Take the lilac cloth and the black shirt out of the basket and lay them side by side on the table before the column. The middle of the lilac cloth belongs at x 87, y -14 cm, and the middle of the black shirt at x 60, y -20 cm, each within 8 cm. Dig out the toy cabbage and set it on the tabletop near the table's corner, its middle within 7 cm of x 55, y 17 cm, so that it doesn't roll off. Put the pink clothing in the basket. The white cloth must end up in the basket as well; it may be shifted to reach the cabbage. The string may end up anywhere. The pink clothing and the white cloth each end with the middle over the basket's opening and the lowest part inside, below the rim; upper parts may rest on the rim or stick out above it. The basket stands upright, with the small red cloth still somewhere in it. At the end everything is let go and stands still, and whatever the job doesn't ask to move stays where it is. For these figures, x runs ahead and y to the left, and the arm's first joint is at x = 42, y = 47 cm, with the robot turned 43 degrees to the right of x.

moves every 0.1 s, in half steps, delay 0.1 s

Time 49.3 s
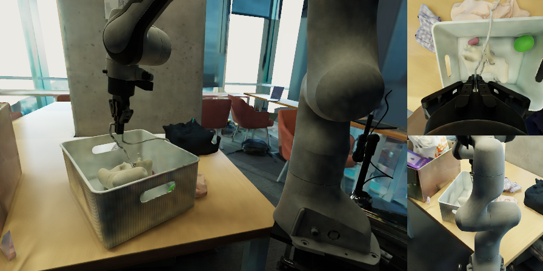C518 R434551413485599503566513426007e537431372

R432520494496500511494
R434528493497500513494
R441534494497500513494
R451544496499500507494
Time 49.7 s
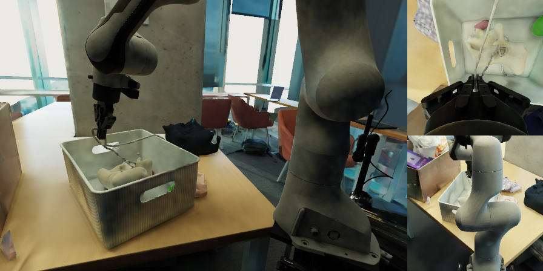C518 R420556411476597501565517426006e528436375

R453548499
R460554500
R467558501
R475562504
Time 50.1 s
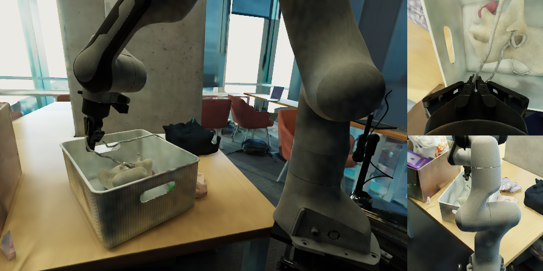C518 R412565410475597501565518426003e519442377

R478562505
R486536503
R500500500
R500500500
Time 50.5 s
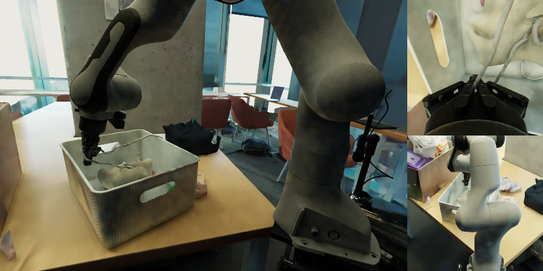C518 R408578410474597501565518426002e510450380

R502506499
R498516501
R496500502
R498492501
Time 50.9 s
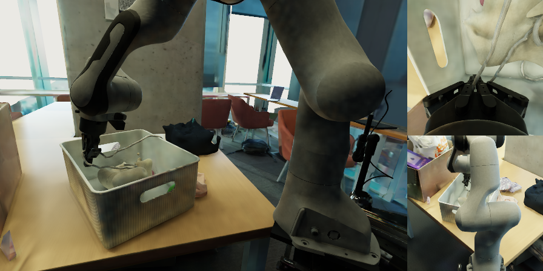C518 R409579410475597501565518426002e510450380

R500496500
hold
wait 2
R496524502
R490548503
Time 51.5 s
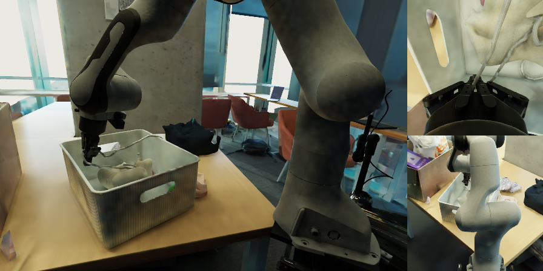C518 R408578410474597501565518426002e510450380

R486562503
R486552503
R489532501
R492514502
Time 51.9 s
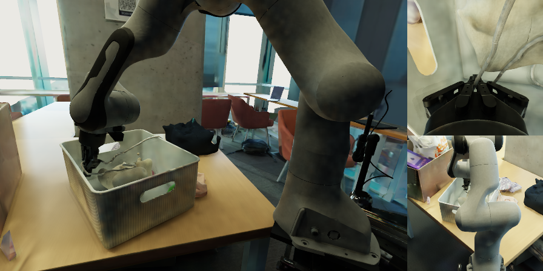C518 R407589411475597501565518426002e505457382

R494516501
R494518501
R494522501
R493518504
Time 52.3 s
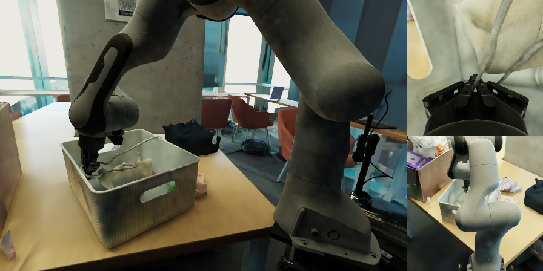C518 R406593411475597501565518426002e503459382

R495514503
R494514501
R496516500
R496512500501500502537
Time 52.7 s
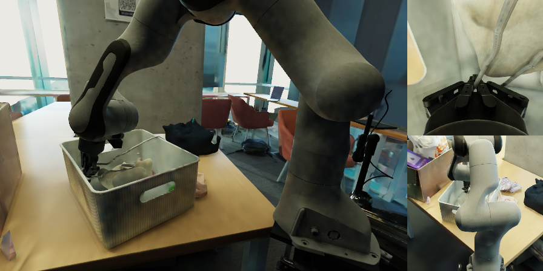C518 R405596411475597501565518426002e502461383

R496506502501500502537
R497502499501500502534
R498502501500500500525
R498502501500500500516
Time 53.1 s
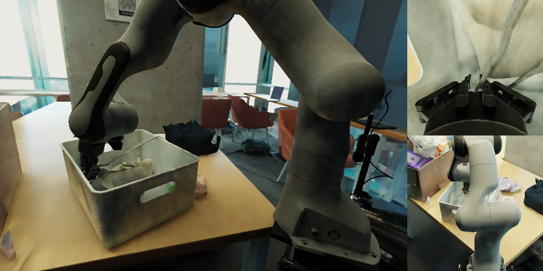C518 R405596411474597501565518426026e501462383

R498502501500500500508
hold
hold
hold
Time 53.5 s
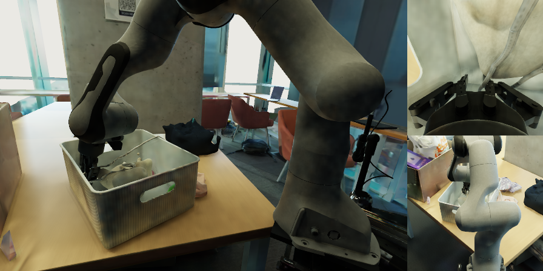C518 R405597411474597501565518426038e501462383

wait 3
R513454500
R526410498
R538376496
R540384495
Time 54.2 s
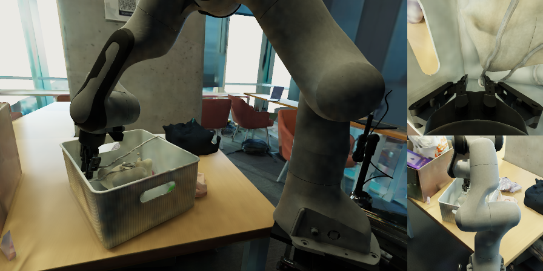C518 R407585411473596502564519426038e507455381

R537400497
R538402499
R553404502
R566416507
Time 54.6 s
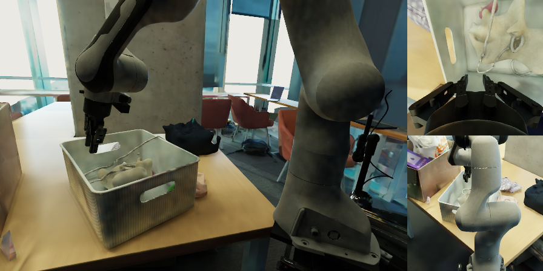C518 R414562411473596501564519426038e521440377

R572448510496500500500
R568468510491498500500
R566486511489498501500
R567488513490498503500
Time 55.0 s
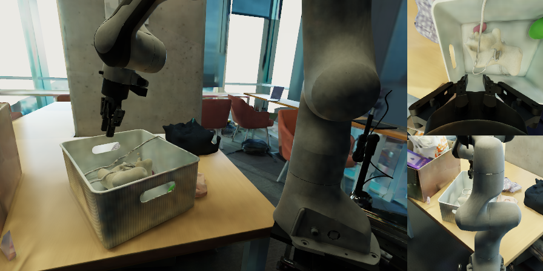C518 R426552413473596498565517426038e534432374

R571494511492498502500
R571496511492500502500
R569498512492500502500
R569496512492498502500
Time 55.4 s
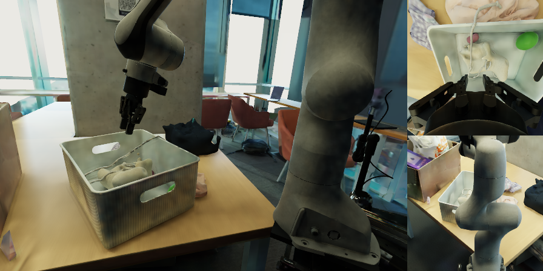C518 R441550417472596491565512425038e544429372

R570496514492498502500
R570496514492498502500
R570498514492498502500
R569498512492498502500
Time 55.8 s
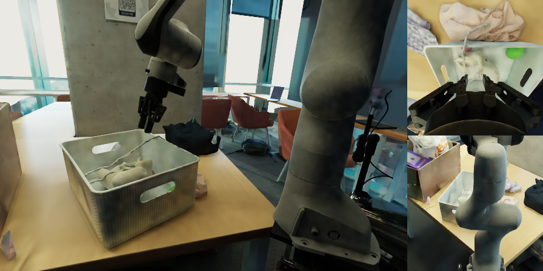C518 R455550420471595486565509425038e551427371

R569496512492498502500
R569496512492500502500
R567504513492500502500
R567512513492498502500
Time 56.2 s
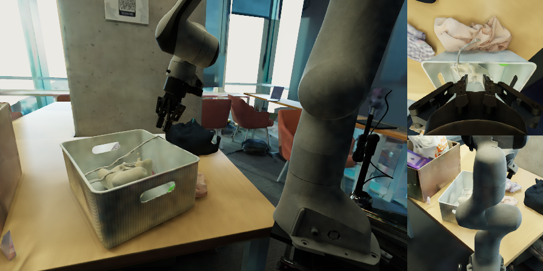C518 R469550424469593480566506425038e558425369

R555526510491498500487
R540528509494498501487
R528528506494498501491
R517518503
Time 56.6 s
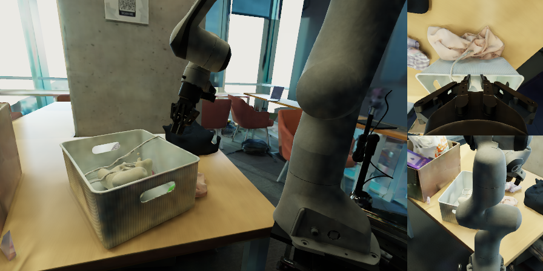C518 R480554426469592475567502425026e560425370

R513514503
R506514499498500501500
R509520500
R510520502497500499500
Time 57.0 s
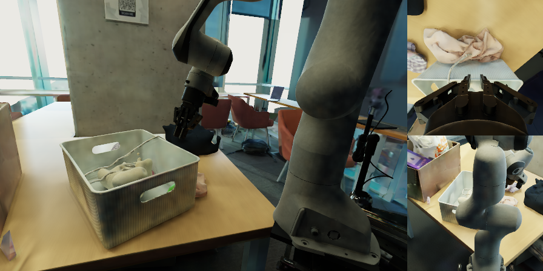C518 R482558427469591474567502425025e558426372

R507514501
R505512502496500502500
R508512503
R508514503
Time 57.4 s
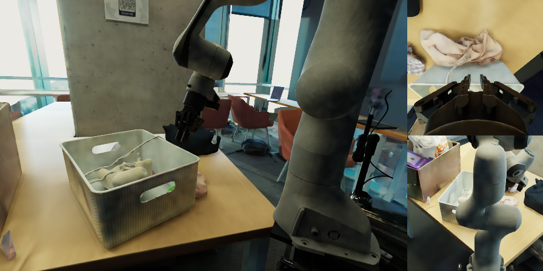C518 R483561427468591472567501425025e556426374

R504508498
hold
hold
hold
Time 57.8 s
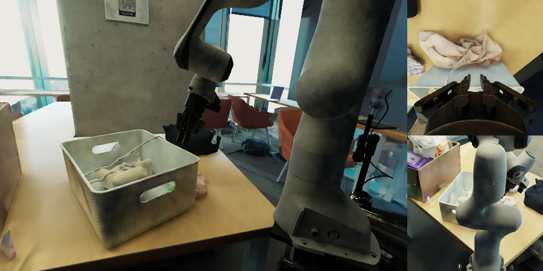C518 R484562428468591472567501425025e554427375

hold
R496524493
R491550487
R488568486
R486566489
R485556492
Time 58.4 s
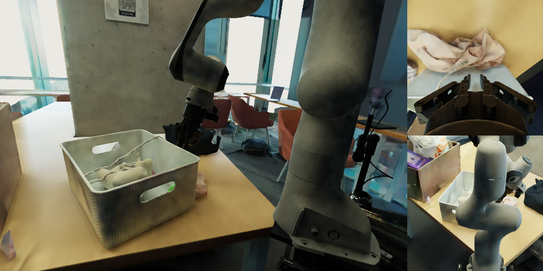C518 R483572425469591472567500425025e547429379

R486556489
R488546490
R490534494
R492524497
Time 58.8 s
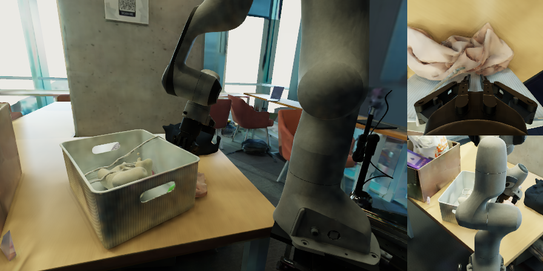C518 R480583423468591472567500425025e538433384

R494526496
R505520509
R519508520
R527500527
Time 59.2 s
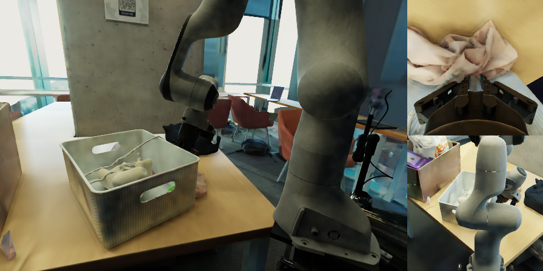C518 R479587422468591472567500425025e534435386

R527500522
R523500520
R524500521
R522466513504484500500
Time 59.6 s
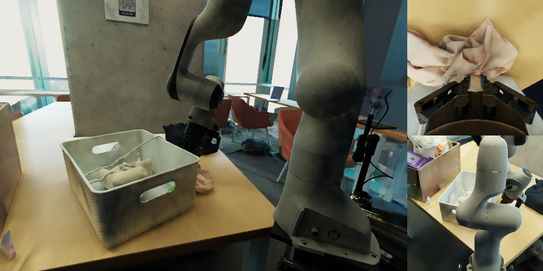C518 R485587428468591472566501425025e537435387

R518430504509468500500
R520422495508466498500
R529444492508468498500
R534480496507466496500
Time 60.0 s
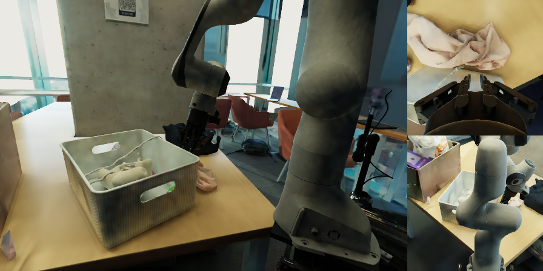C518 R488576429472592472579505439025e545430382

R525486496505464497500
R524488495503464496500
R528488497503466496500
R530490496504466498500
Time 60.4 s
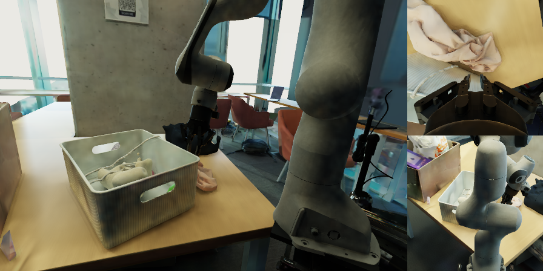C518 R494573428483594470594505465025e550428379

R529490495504464498500
R529494492504464498500
R530496494504466498500
R526500494504466498500
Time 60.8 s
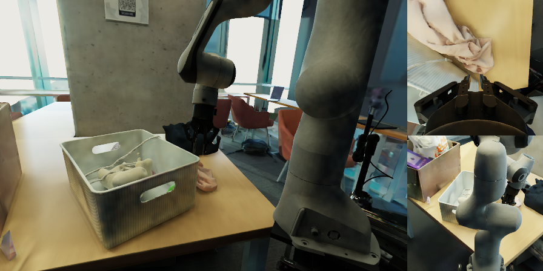C518 R499572427491595469599505489025e552428378

R526502494504464498500
R521506492504464498540
R518508491504466498540
R513512491505466497540
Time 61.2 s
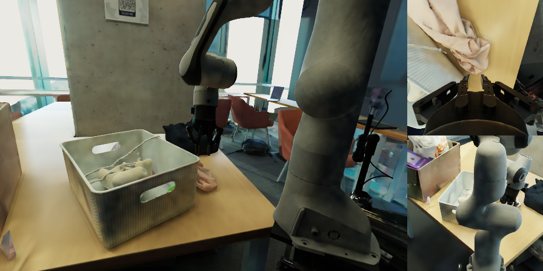C518 R504573425501596471598504519034e553427377

R512514492505466497540
R509518491505468497539
R505520493504472498530
R504516496504478498522
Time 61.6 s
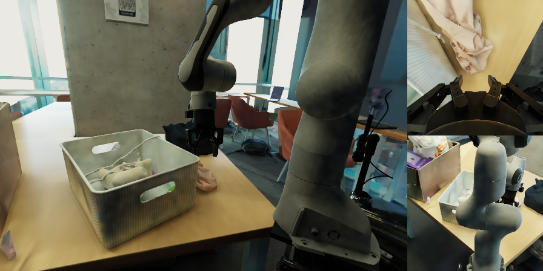C518 R506575423509597476591502542068e552428377

R503514496502482499513
R503512496502482499505
R503514496502482499500
R503514496504482498500
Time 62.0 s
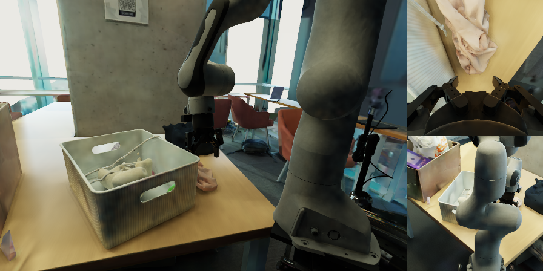C518 R506578422513597479583501555085e549428378

R504508498502490499500
R502504499
hold
hold
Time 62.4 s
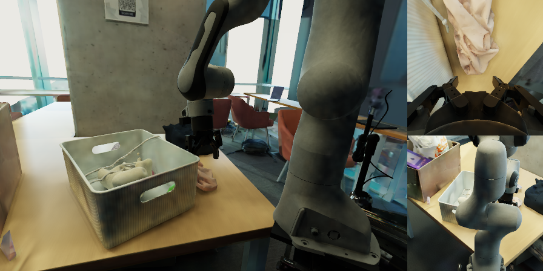C518 R506580422514597480580500560085e548429379

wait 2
R509522491
R517544480
R520560474
R517556476
R507528487
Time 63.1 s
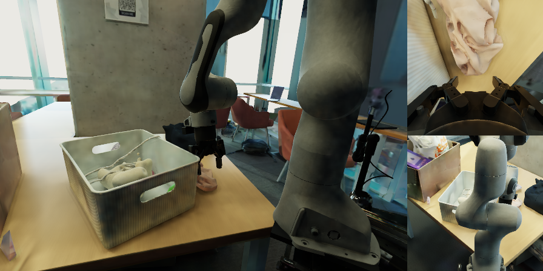C518 R510589418515597480580500560085e543431382

R504526491
R503530492
R506540490
R503524496
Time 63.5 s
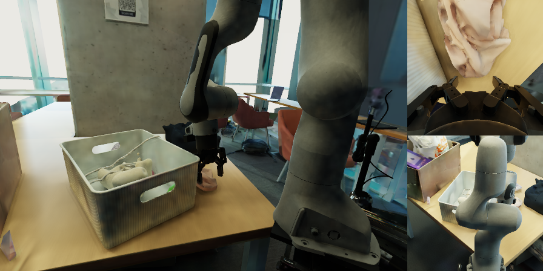C518 R511595416515597480580500560085e538433385

R495510503
R492510506
R495518503
R496518504
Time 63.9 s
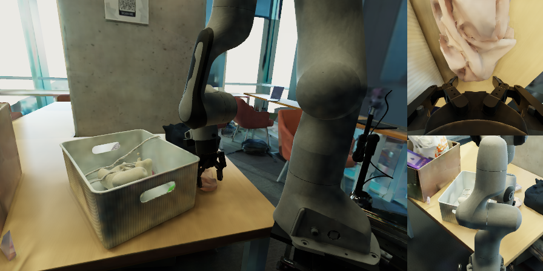C518 R511598416514597480580500560085e535436387

R496514504
R496512504
R495514503
R496508502
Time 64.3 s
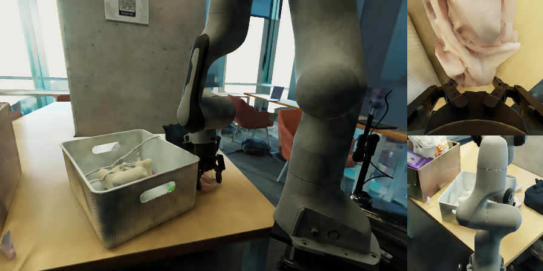C518 R510602417515597480580500560085e532438390

hold
R498498501500500500460
R498500501500500500460
R500500500500500500460
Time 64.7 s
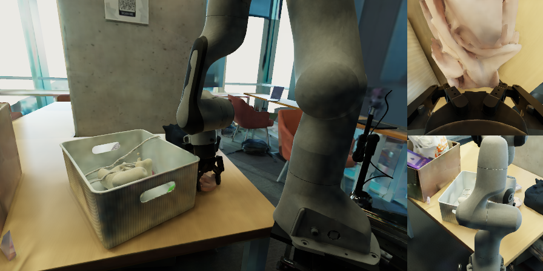C518 R509603417515597481580500560079e531439391

R501500497500500500460
R501500497500500500460
R500500500500500500460
hold
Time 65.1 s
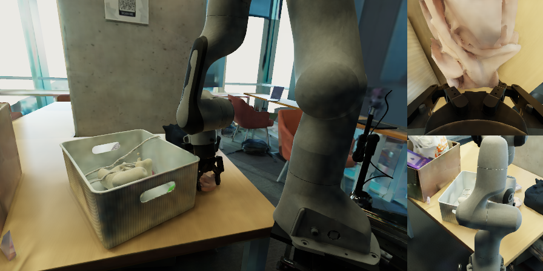C518 R509603417515597480580500560078e531439390

hold
R497468504
R495434507
R488408511
R486408512503500501490
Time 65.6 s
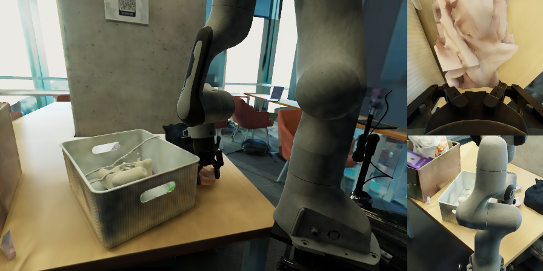C518 R508594418514597481580500560078e537435386

R480414519506498504490
R476410523509498504490
R473402527507500505490
R471404528507500505490
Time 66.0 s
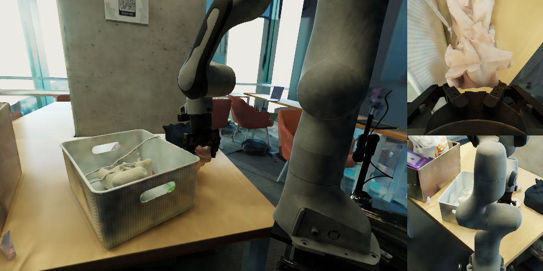C518 R503575423511598485579500561078e552427376

R468408530507500505490
R468410530509500504490
R466408531509500504490
R464408531510500506490
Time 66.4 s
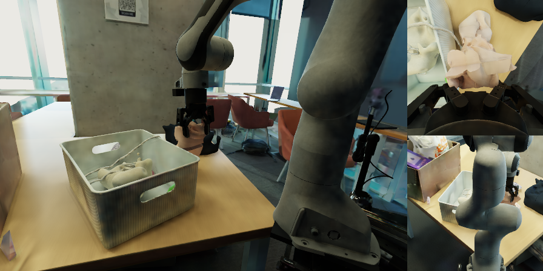C518 R496556429506599492579500561077e563425368

R465410533508498507490
R467410532507498505490
R471406528506500504490
R473402522506500504490
